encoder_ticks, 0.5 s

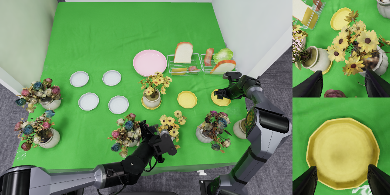R joints -19 121 -84 5 42 -22, 437 -446 52, 27 0 -96, -3 -100 0, 60. L joints -77 94 -58 68 38 -54, 209 -74 201, 68 -43 -60, -74 -41 -54, 50. Camera 12 -13 855, 47 -2 -88, -3 -100 1
1829,3423,1098,2108,2521,1801,60,1175,3123,1383,2825,2475,1434,50

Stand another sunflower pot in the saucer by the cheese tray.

1831,3402,1069,2120,2546,1793,60,1145,3155,1416,2900,2508,1338,50
